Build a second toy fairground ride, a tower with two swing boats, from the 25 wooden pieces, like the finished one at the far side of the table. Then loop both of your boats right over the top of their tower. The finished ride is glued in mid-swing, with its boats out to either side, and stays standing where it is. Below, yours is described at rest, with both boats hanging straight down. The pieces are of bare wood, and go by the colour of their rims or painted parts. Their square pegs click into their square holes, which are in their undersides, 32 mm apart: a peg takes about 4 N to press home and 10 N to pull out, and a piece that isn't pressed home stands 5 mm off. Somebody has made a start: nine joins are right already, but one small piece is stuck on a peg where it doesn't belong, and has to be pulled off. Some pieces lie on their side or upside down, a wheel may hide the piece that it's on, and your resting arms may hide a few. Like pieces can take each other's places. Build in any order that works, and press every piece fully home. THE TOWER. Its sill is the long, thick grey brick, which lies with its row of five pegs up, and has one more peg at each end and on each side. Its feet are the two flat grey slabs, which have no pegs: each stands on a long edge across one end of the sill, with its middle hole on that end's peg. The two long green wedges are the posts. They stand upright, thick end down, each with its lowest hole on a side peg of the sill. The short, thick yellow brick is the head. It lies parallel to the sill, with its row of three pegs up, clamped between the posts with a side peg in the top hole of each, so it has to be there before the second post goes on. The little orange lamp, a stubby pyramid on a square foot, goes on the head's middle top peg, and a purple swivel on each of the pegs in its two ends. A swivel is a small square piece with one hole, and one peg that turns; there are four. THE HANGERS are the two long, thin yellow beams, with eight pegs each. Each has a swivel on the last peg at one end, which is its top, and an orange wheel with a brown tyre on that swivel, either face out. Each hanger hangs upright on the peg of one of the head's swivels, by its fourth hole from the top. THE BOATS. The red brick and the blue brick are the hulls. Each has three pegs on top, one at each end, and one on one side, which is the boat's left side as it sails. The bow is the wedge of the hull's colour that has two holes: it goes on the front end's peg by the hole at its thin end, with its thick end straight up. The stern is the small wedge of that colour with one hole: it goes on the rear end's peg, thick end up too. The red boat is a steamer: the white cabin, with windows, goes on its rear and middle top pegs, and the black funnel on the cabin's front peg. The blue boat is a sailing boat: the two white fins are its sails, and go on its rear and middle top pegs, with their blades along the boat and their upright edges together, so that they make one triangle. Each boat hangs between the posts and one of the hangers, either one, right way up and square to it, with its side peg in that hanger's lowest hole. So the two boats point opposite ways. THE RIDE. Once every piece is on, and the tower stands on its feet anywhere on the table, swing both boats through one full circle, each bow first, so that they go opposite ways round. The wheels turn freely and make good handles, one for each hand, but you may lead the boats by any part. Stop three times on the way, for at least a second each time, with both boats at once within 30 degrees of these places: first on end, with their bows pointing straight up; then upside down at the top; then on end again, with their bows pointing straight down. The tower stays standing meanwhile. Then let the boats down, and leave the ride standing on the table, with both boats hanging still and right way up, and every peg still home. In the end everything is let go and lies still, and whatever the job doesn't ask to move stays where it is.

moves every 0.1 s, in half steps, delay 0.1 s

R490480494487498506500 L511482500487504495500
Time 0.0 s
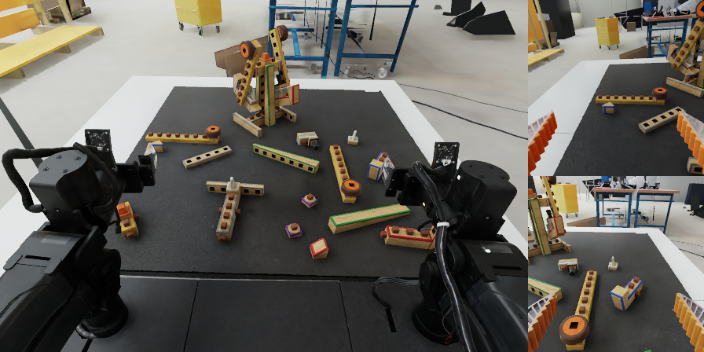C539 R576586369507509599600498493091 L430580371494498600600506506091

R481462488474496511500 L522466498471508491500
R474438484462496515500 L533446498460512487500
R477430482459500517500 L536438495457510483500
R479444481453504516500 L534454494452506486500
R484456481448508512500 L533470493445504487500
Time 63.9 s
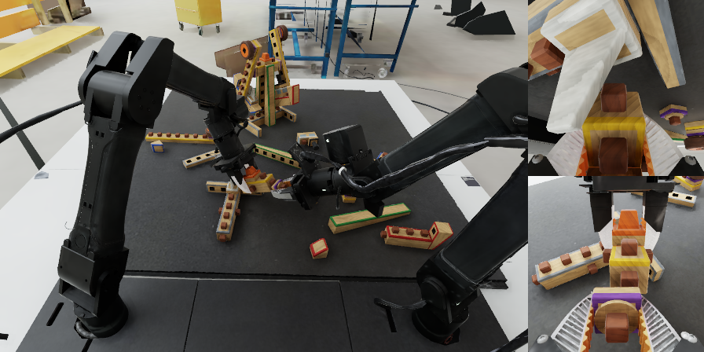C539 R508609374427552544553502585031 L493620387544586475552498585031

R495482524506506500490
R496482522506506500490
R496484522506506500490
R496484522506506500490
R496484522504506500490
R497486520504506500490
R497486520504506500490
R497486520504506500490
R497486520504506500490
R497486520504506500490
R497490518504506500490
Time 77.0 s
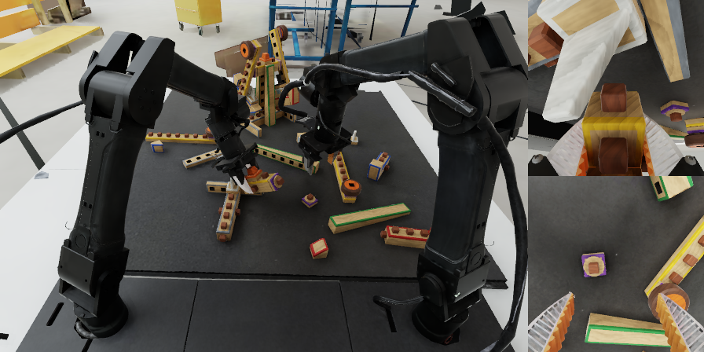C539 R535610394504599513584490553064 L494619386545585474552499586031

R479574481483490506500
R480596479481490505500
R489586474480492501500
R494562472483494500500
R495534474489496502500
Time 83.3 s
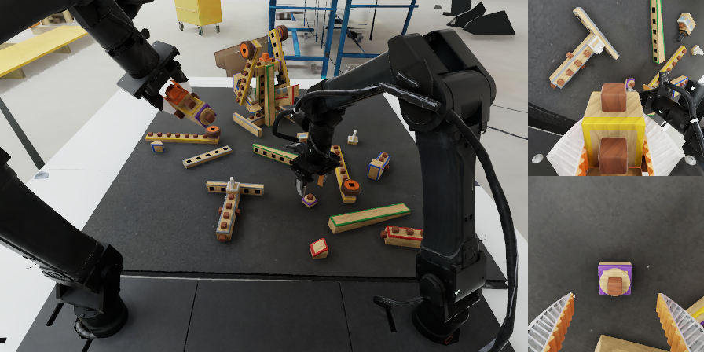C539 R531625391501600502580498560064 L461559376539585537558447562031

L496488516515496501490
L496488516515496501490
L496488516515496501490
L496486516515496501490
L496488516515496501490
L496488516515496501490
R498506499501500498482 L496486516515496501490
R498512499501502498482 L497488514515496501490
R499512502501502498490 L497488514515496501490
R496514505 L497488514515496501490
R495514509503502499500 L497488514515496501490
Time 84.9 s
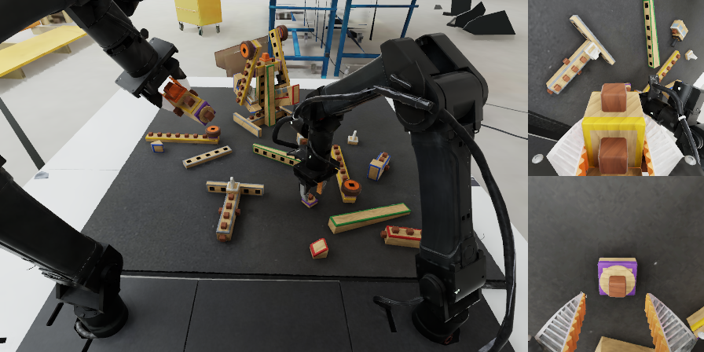C539 R532629388503600498580499560047 L461558377538583541557444561031

R491502518508502501500 L500498506
R491500518508504501500 L500498506
R491500518508502501500 L500498506
R491498518510502502500 L500496506
R491498518510502502500 L500496506
R491498518510504502500 L500496506
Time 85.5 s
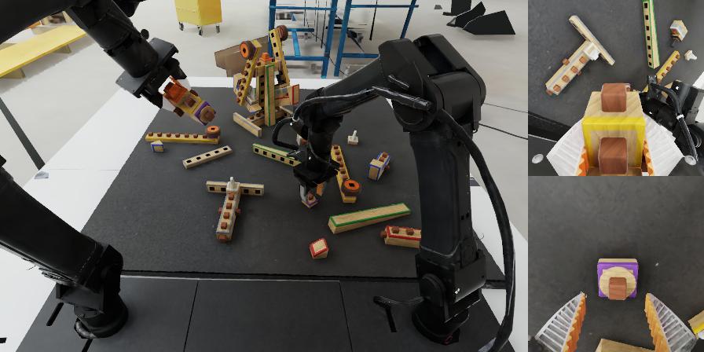C539 R533629388503600497580499560047 L461558378538583541557444560031

R491498518510502502500 L500496504
R491496518510502502500 L500496504
R491496518508504501500 L500496504
R491496518508502501500 L500496504
R491496518508502501500 L500496504
R491496518510502502500 L501498503
R491496518508502501500 L499498502
R491496518508504501500
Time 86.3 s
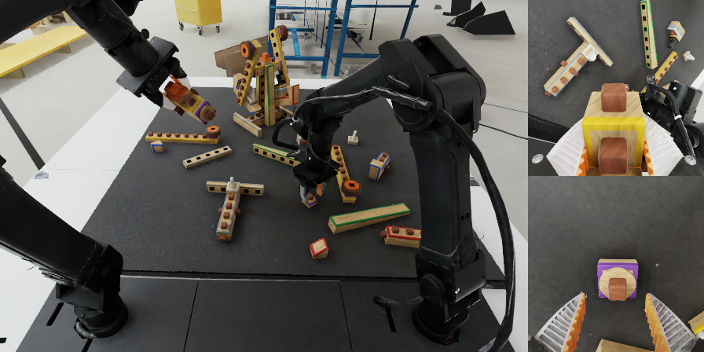C539 R532629388503600498580499560047 L461557378538582542557443560031

R491496518508502501500
R491496518510502502500
R491496518508504501500
R491496518508504501500
R491496518508504501500
R491496518508502501500
R491496518508502501500
R491496518508502501500
R491496518508502501500
R491496518510502502500
R492496516508502501500
R494496515506502502500
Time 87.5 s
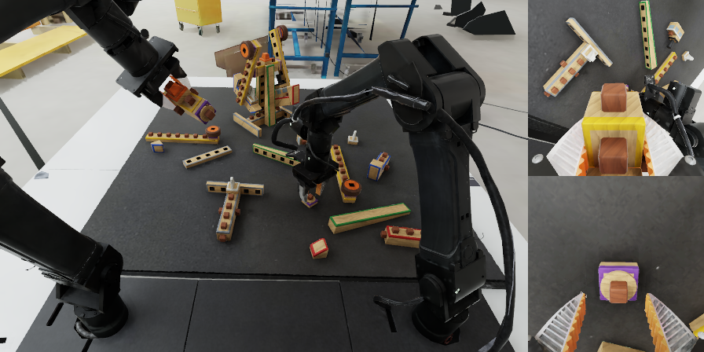C539 R532630389503600499580499560047 L461557378538582543557443560031

R496496511506502502500
R496496511
R498496510
R499496508
R499496508
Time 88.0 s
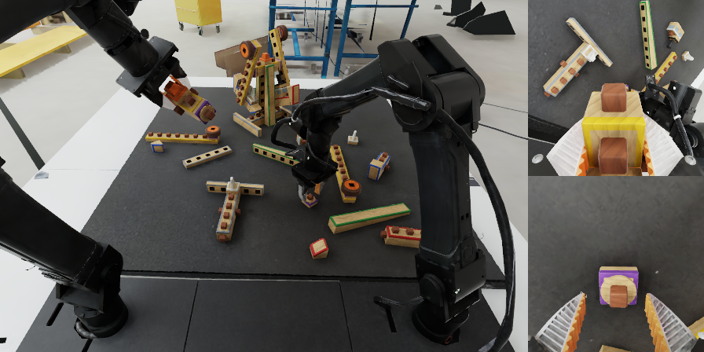C539 R531630390502600500580498560047 L461557378538582543557443560031

R499496508
R500496506
R499496508
R500496506
R500496506
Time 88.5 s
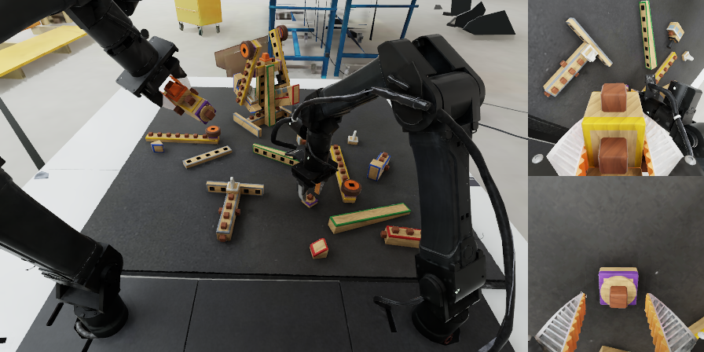C539 R531630390502600500580498560047 L461557378538582543557443560031

R500496506
R500496506
R500502506
R500510506
R500518504
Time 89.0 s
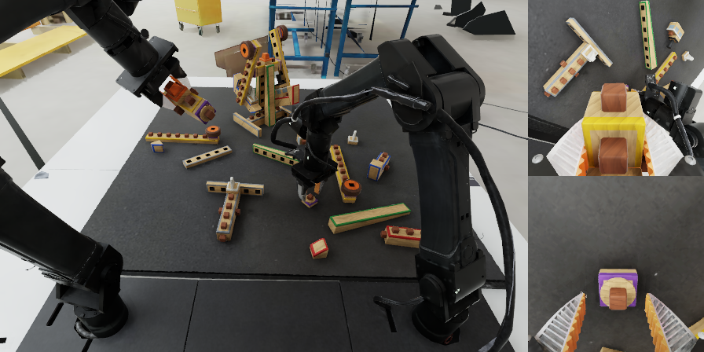C539 R531630390502600501580498559047 L461557378538582543557443560031

R502524501
R503528497
R504528495
R503526497
R503524497
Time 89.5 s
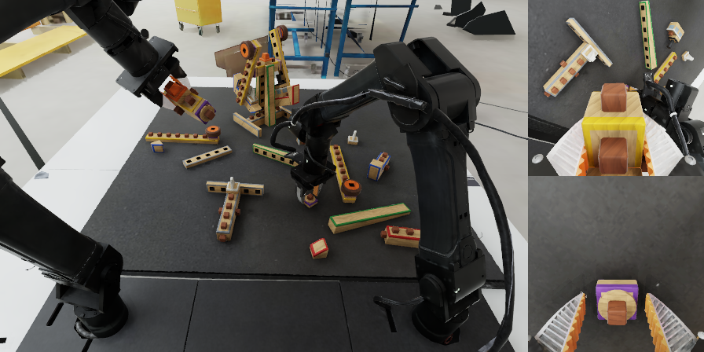C539 R531633391501600502581498559047 L461557378538582543557443560031

R503522497
R504520495
R503514497
R504510495
R504508495
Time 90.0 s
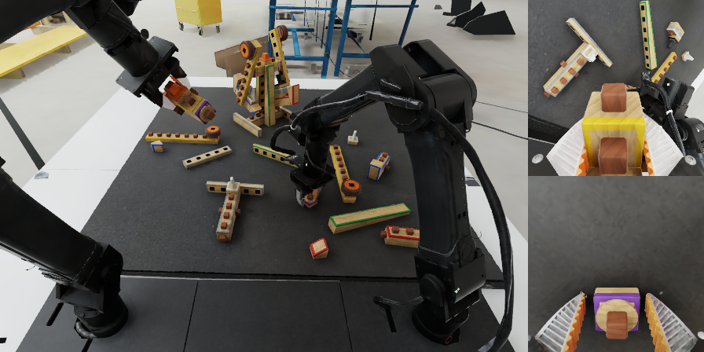C539 R531635391501600502581498559047 L461557378538582543557443560031

R504508495
R504508495
R504508495
R505508493
R504508495
R505508493
R505508493
R505508493
R505508493
R505508493
R504506495
R503504499
hold
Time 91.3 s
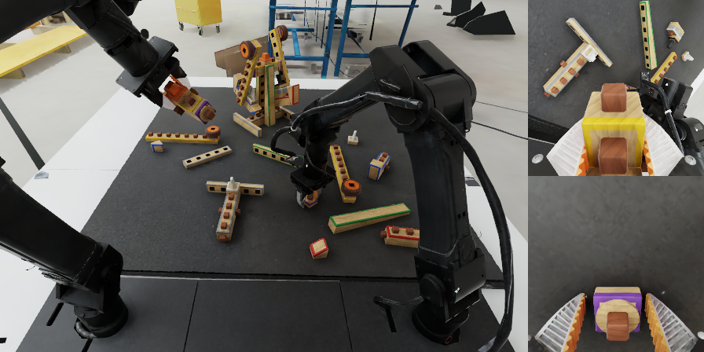C539 R531636390501600502581498559047 L461557378538582543557443560031

hold
hold
R500502500498502499474 L510486506511512500490
R500502500498502499474 L520474514519524501490
R500500500500500500486 L527462519530534501490
R500498500500500500490 L533452519534542500490
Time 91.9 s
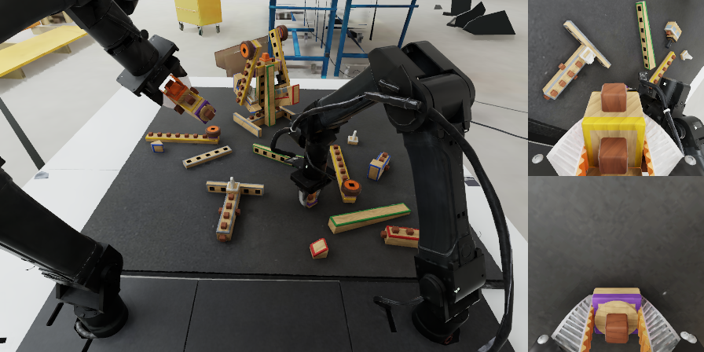C539 R531636390501600501581498559030 L461557379538581544559442556031

R500498500500500500490 L540442520539546500490
R500500500500500500490 L544434519541548499490
L544428519544548498490
L545426517544548498490
R499476502 L546426515546550498490
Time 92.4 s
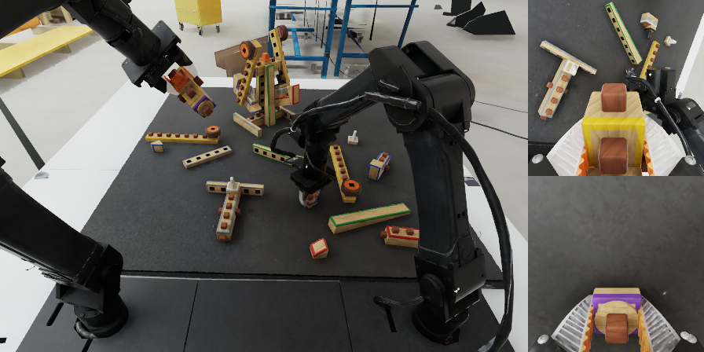C539 R531636390501600501581498559030 L464551382546574549570436531031

R499452504 L548424514548550499490
R501424498 L546426514548548499490
R503396493501498503490 L545426511547546501490
R505392491 L542434508541540499490
R512400468507494505490 L542432508541540499490
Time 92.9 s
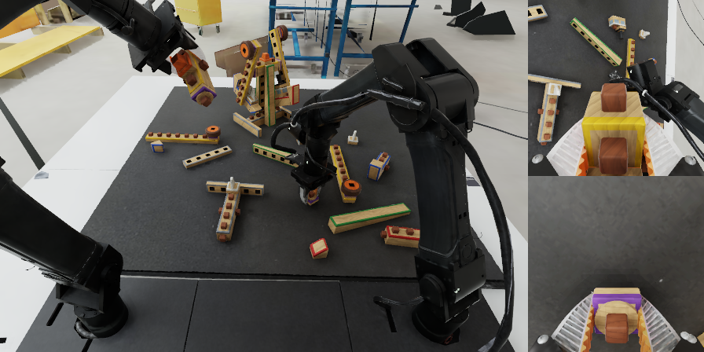C539 R531631389502600500581498559030 L468543385556564553575434500031

R520420443509488504490 L544432504543542499490
R524444438506488502490 L540436502539536500490
R513454460515494499490 L542434503542538501490
R502456488526500499490 L544432504544542502490
R499454504537510499490 L549426506551546502490
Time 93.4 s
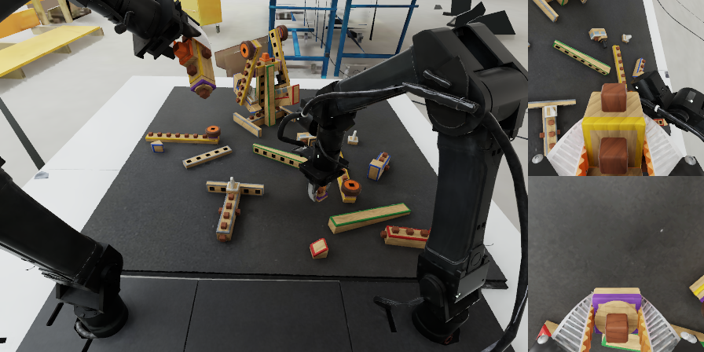C539 R534622381501600503580497560030 L471536386562556554576439477031

R498444523545518500490 L551424507555548502490
R498436540551528502490 L552430509554546504490
R500434545551532502490 L552432509556546504490
R500432545552536505490 L553436512556546504490
R500430545553538507490 L554438515558546505490
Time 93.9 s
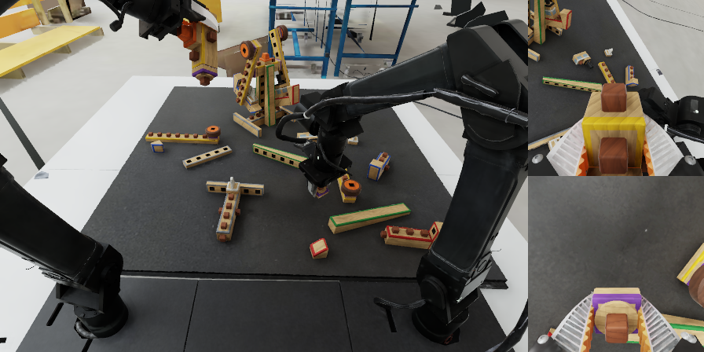C539 R534616381503597522585486550030 L476528388571545554571452447031

R502426546554540510490 L554442516558546505490
R502420546555542513490 L554442516560546506490
R502416544556542517490 L553446518562544507490
R501414541555542519490 L554448521562544507490
R504412540554542521490 L555456523562544507490
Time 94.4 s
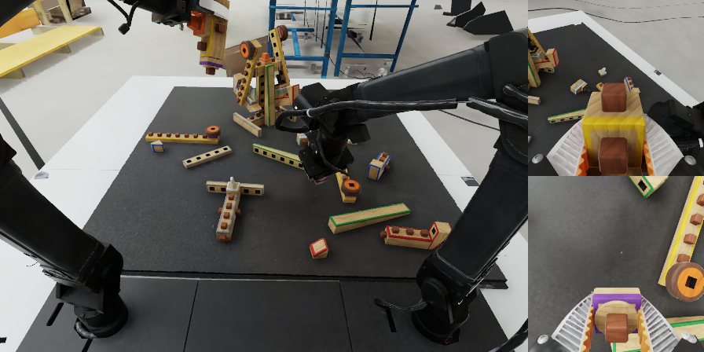C539 R534608385506590544595481526030 L481524392579536550560475424031

R503410537555542523490 L555462525562544507490
R504410534554542527490 L555466523562542505490
R505408532553542529490 L555468523564542505490
R505406532554540532490 L556480526564540505490
R504406527554540533490 L557498530562540507490
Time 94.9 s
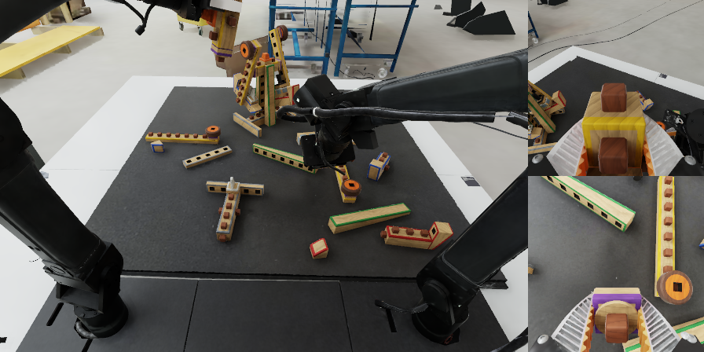C539 R533598388507578562599490502030 L486521398585526545546504411031

R506406524553540535490 L556512532559540508490
R507402522552538537490 L557520530557540507490
R505406519551538539490 L555528530559538508490
R504408517551536541490 L556532528560538506490
R505414515546534541490 L554542527560538506490
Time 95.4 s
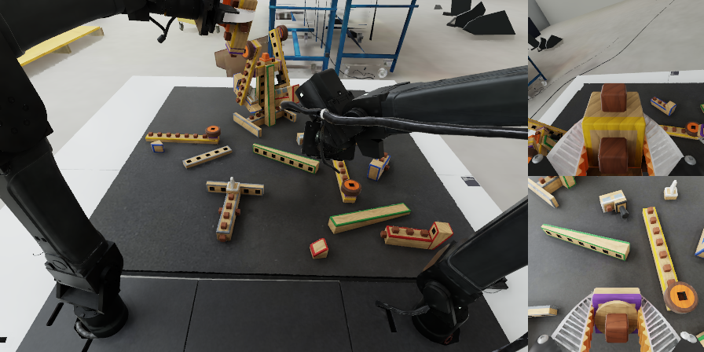C539 R533589389508564576598509482030 L492525406591518538530534411031

R506416513544532541490 L554546527560538506490
R506416511542530540490 L553554523562536505490
R505418508542528540490 L553558518562536505490
R504420506542526542490 L551564513562536505490
R503422503541526544490 L549568512563536503490
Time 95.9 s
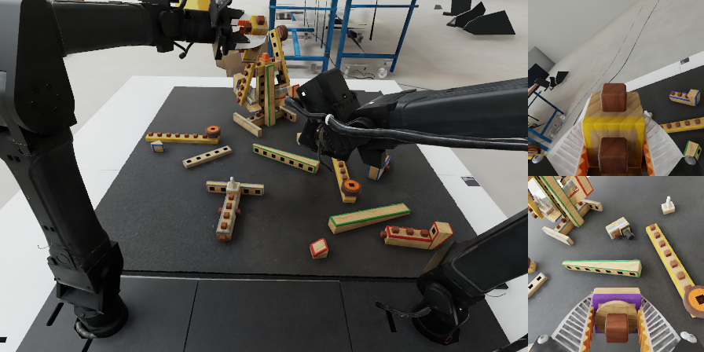C539 R533582389508552585591531472030 L498536414595513528515562423031

R501422503541526548490 L545574506563534503490
R500420500543526551490 L544580502561534502490
R496424499541526554490 L543582495562534500490
R491426496542524559490 L540582490564534501490
R485432494538522562490 L537586482562532500490
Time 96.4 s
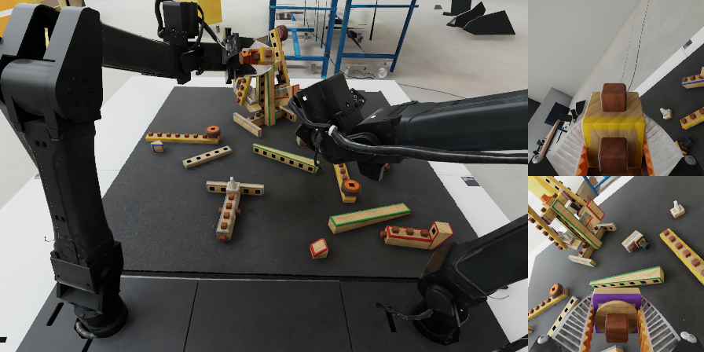C539 R530577388507541591578555470030 L503551418598509518503584446031

R479438492538520564490 L535588477563532498490
R471446491534518567490 L533590470563532498490
R463456490532514566490 L532592467563532498490
R455472489528512566490 L528586449559530497490
R450482485526508566490 L523580434556528498490
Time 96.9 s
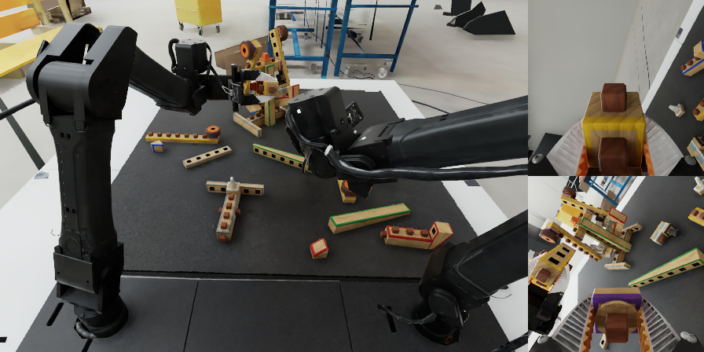C539 R523575385500529596555580476030 L506568416600505508497597477031

R467476492522508554490 L521558440542524497490
R469472490520508553490 L520534459529520498490
R468472490520510555490 L518518477518516498490
R461482489519510557490 L515520482509512499490
R464490493517512556490 L517522483502512501490
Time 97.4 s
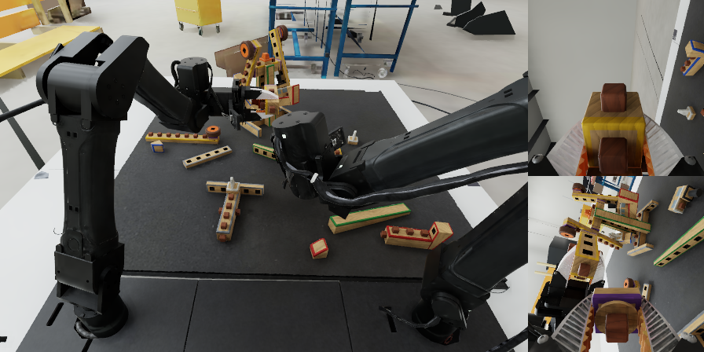C539 R512579382493522597532593481030 L506574410600503502497600498031

R476482512522522554490 L517524485499510502490
R483476528526528549490 L517526485497510501490
R494462543525528540490 L517528485495510502490
R501440548525524535490 L517528485495510502490
R506424545522518532490 L517528485495510502490
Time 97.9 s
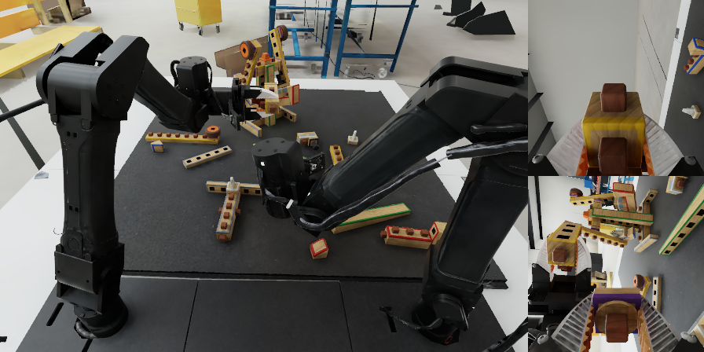C539 R506586384497515599514598486030 L506573410600503502497600501031

R512432541520516525490 L517528485495510502490
R510448534515514517490 L517528485495510502490
R506456530513512511490 L517528485493510502490
R506456528512510509490 L517528485493510502490
R506456528512510509490 L513526488495508502490
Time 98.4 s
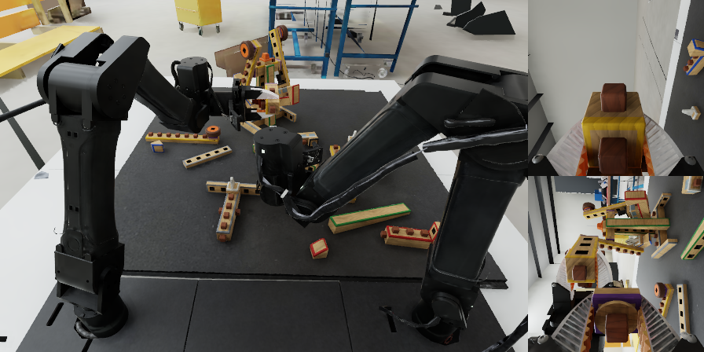C539 R507582389501509600504600491030 L507574409600503501497600501031

R506458528512510507490 L511522489495508502490
R503460525510508506490 L510520491495508502490
R504462519510506506490 L510520491495508502490
R504462512509506505490 L510520491495506502490
R502464511509504505490 L510520491493506502490
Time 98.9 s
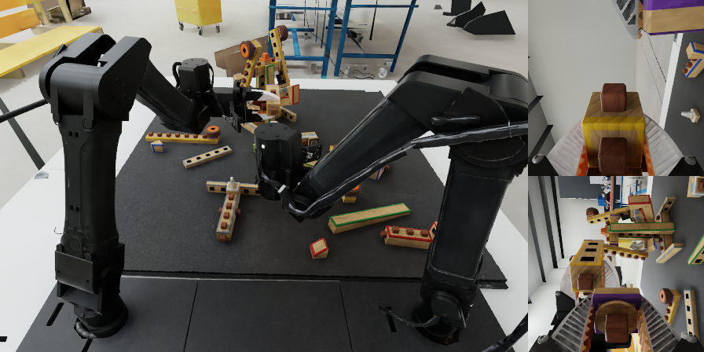C539 R507581392504507600502600493030 L507574409600503500497600501031

R503464510509504505490 L509520493493506502490
R503464510509504505490 L509520493493506502490
R503466510509504505490 L509520493493506502490
R503466510507504505490 L509520493493506502490
R503468510507504505490 L509520493493506502490
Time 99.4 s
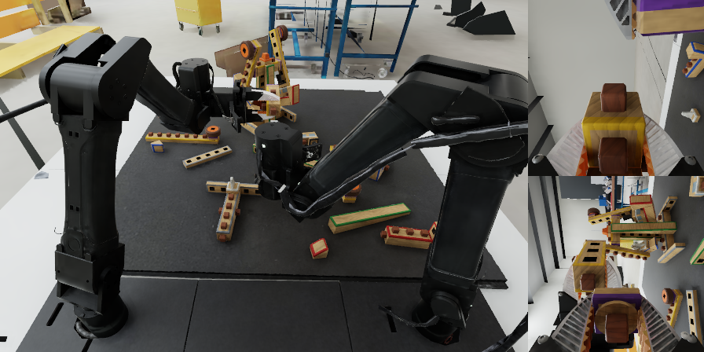C539 R507581392504507600502600493030 L507574409600503500497600502031

R503468510507504503490 L509520493493506502490
R503468510507504503490 L510520491493506502490
R503468510507504503490 L509516493495506502490
R503468510507504505490 L507510494
R503468510507504505490 L504506495
